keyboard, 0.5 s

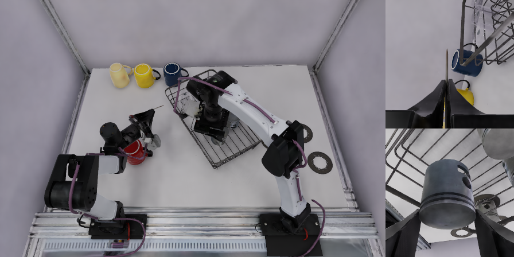R 75 776 441, -3 100 3, 26 -2 97, 58. L -175 773 526, 76 0 65, 23 94 -27, 2. Camera 954, -3 86 51, 100 3 0

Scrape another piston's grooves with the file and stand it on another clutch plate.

R> d4 r2 q16 l1 x41 L> d57 r4 s25 i5 e9 j4 x2
